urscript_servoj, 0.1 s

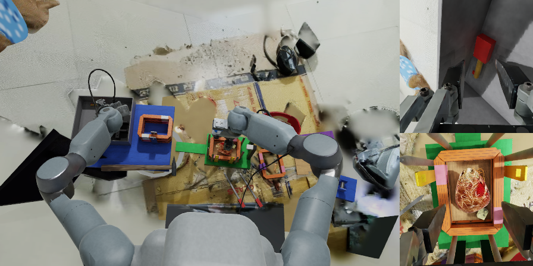R joints 10 69 -84 66 37 -37 -40, 504 -83 150, 0 9 -100, 100 -5 0, 64. L joints 8 -45 57 -55 -7 39 12, 646 515 175, 53 43 -73, -70 -26 -66, 33. Camera 71 31 1518, 33 1 -95, 6 -100 1
servoj([0.1779, 1.2079, -1.4593, 1.1459, 0.6429, -0.6418, -0.6907]) # right
rq_move(95) # right
servoj([0.1475, -0.7897, 0.9958, -0.9543, -0.1258, 0.6861, 0.2132]) # left
rq_move(171) # left

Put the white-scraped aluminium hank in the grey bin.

rq_move(97) # right
servoj([0.1348, -0.7779, 1.0008, -0.9745, -0.1211, 0.6979, 0.2282]) # left
rq_move(168) # left
